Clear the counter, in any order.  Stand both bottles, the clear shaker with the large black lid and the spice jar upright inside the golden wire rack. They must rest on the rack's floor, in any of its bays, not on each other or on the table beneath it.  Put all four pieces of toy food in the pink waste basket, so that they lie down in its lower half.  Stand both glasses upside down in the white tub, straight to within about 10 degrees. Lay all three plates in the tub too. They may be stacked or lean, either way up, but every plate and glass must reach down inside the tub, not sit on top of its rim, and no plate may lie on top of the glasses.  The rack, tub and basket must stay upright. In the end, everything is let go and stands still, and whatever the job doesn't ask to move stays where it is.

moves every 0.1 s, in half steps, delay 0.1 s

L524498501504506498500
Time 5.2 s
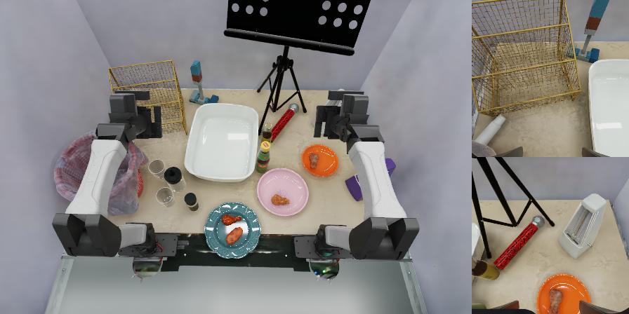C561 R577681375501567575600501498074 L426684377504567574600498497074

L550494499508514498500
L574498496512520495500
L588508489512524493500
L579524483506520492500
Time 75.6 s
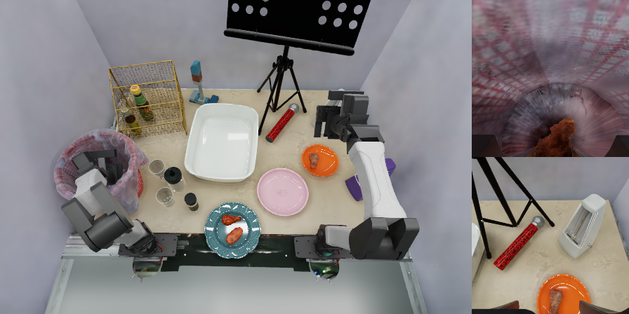C561 R577681375501566575600501498074 L383735343487588546599506516041

L490492501500498506490
L492492500
L492492500
L492492500
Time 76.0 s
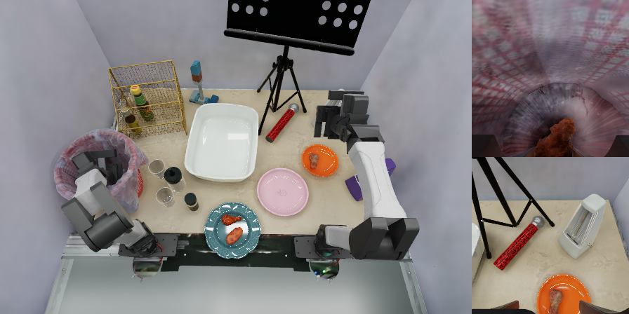C561 R577681375501566575600501498074 L383735343486588546598507516041

L492492500
L492492500
L492492500
L492492500
L494492500
L494492502
L496492502
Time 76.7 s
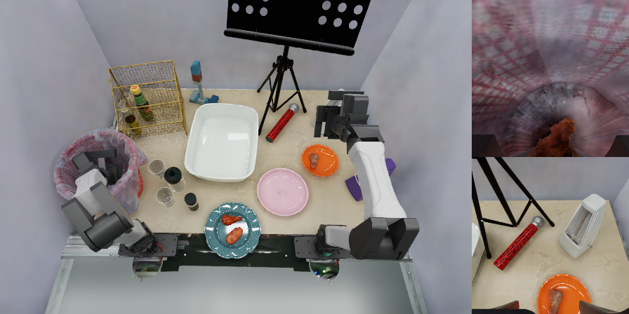C561 R577681375501566575600501498074 L382735343485588546598508517041

L496492502
L496492502
L496492502
L496492502
L496492502
L496492502
L496492502
L496494502
L498496502
L498496502
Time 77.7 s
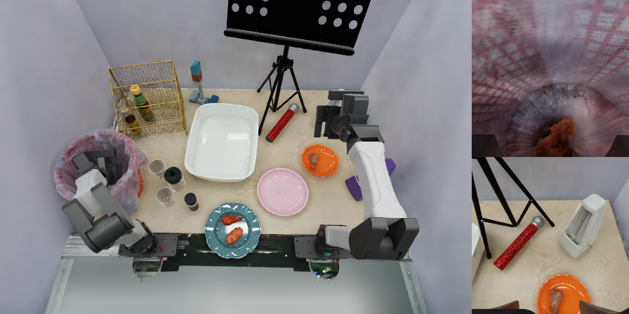C561 R577681375501566575600501498074 L382734343485587546598508517041

L498496502500500500520
L498496502500500500520
L498496502500500500519
L498496502
L500472502502500500500
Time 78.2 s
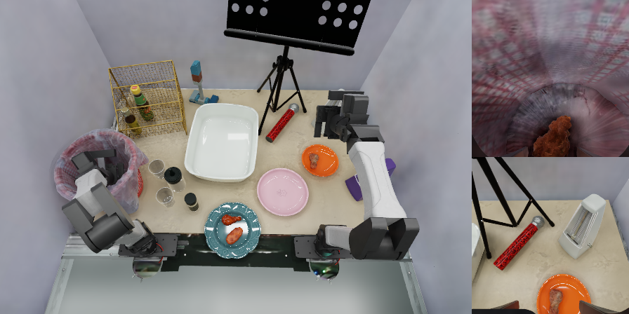C561 R577681375501566575600501498074 L382734343485587546598508517061

L502446502
L499402510510500501500
L493374520516500503500
L495362522518500503500
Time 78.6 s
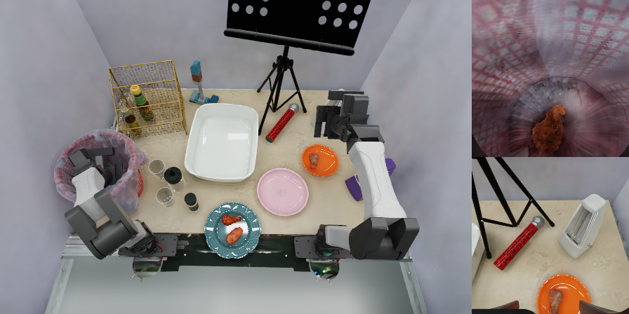C561 R577681375501566575600501498074 L384726340487589544598507517061

L501362522518502499500
L505364520518502497500
L505364518518502497500
L505364516524500497500
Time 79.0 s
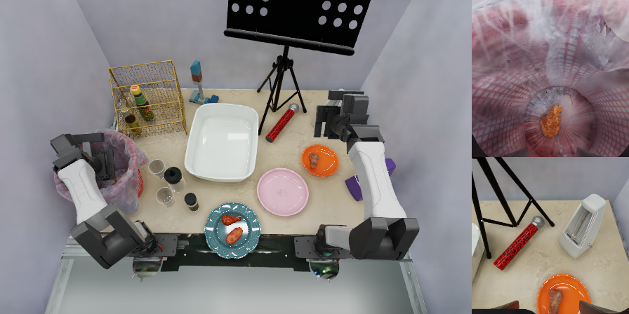C561 R577681375501566575600501498074 L385704342487587548599506515061

L505364514530500496500
L509368512532500496500
L513370511534502494500
L523388511526504495500
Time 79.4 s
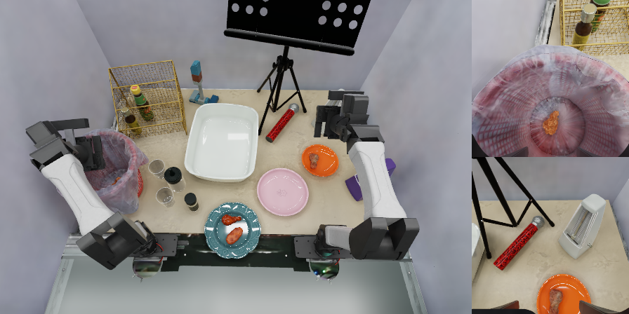C561 R577681375501566575600501498074 L386683342487580558599503517061

L531406508520506495500
L552438503508510496500
L570464498498512496500
L572478496494510498500
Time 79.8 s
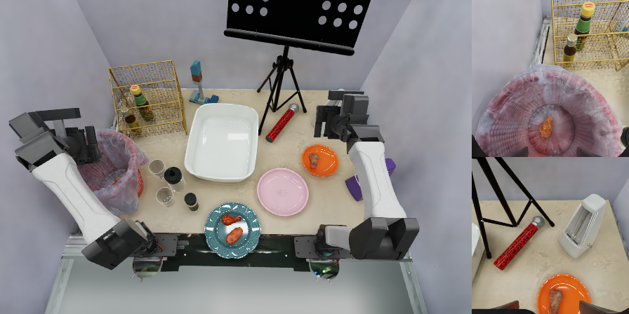C561 R577681375501566575600501498074 L390669342489576564599502514061

L568488490492508500500
L569494484490506503500
L573502482486506501500
L571508480486506501500
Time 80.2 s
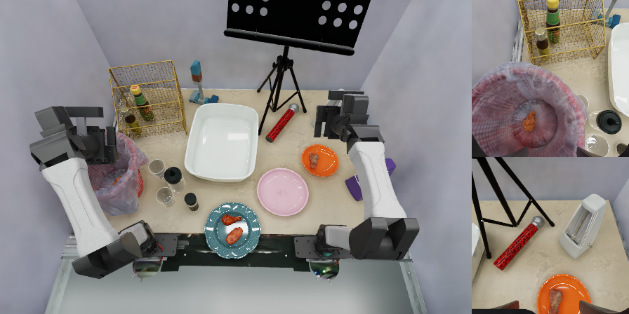C561 R577681375501566575600501498074 L406668340498580560600502500061

L569516478486504501500
L567520476484504501500
L569532472482502501500
L567540474480502501500
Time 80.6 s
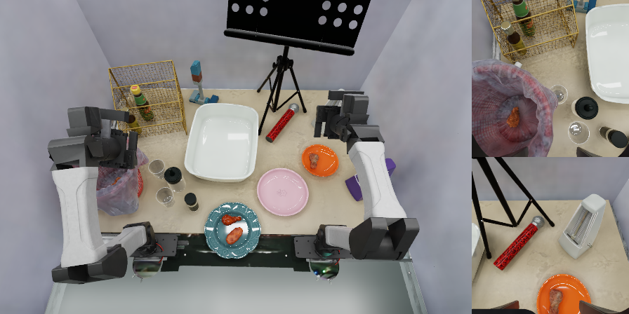C561 R577681375501566575600501498074 L420669337504584555599503488061

L565542474480500501500
L563542472480500501500
L565544472480500501500
L565546472480500501500
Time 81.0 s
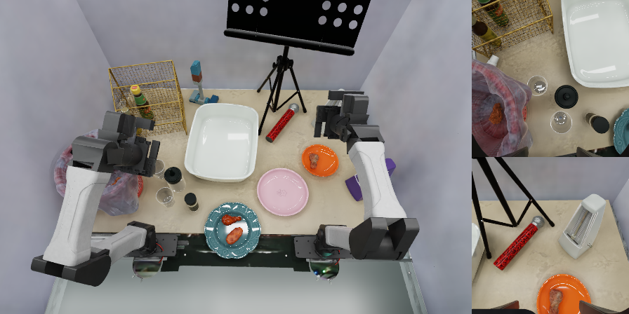C561 R577681375501566575600501498074 L431674333507588547598503479061

L566548470480500503500
L566548468478502505500
L566548468478502505500
L566546466478500505500
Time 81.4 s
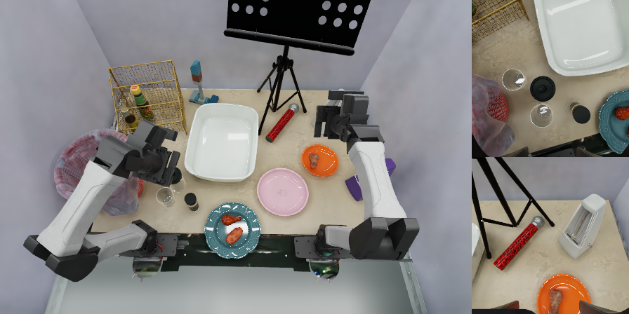C561 R577681375501566575600501498074 L444681327510592538595502469061

L568546462480502505500
L568544462480502507500
L570544462480502507500
L572544462482502507500
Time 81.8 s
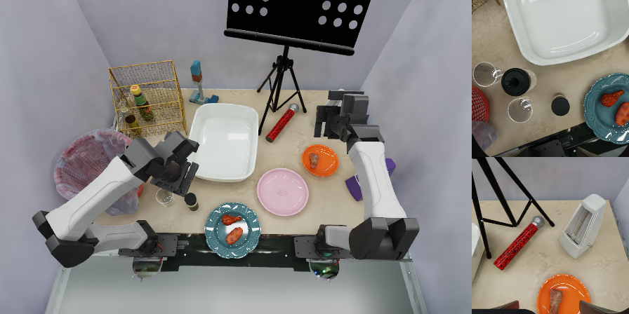C561 R577681375501566575600501498074 L454686321510595529593502463061

L570544460482502505500
L570544456482502507500
L569544452480504507500
L571544450480504507500
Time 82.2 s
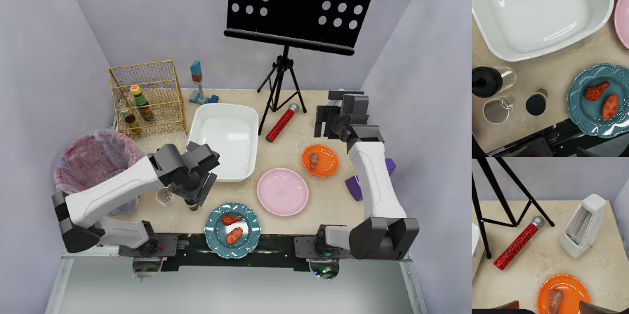C561 R577681375501566575600501498074 L466692314508597521590503456061

L571544448480504505500
L573542448482504503500
L573540448482504503500
L573540448482506503500
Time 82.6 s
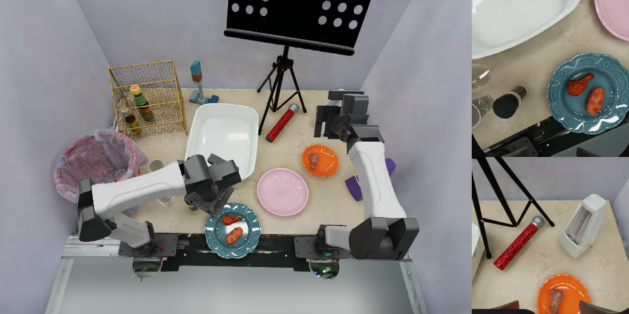C561 R577681375501566575600501498074 L477699307505599514587503450061

L575540448482506503500
L573540450482506503500
L567544454484504503500
L558544461486502501500
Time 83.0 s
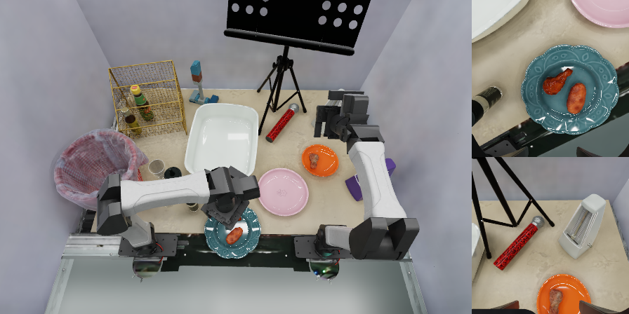C561 R577681375501566575600501498074 L486705301502600508584503445061

L548540467488502501500
L538534472488500501500
L529524478490500503500
L523522485492498500500
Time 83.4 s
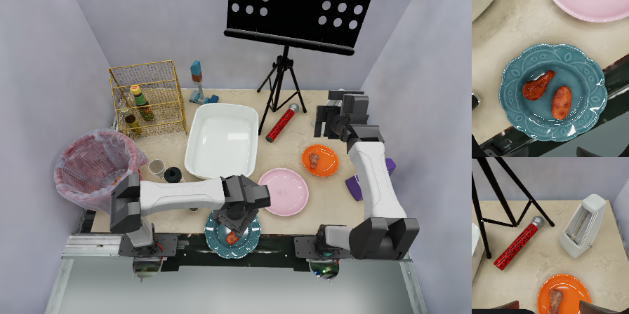C561 R577681375501566575600501498074 L493712297501600504582501442061

L519524489494498500500
L517524489
L509530487494498504500
L507532488494498504500
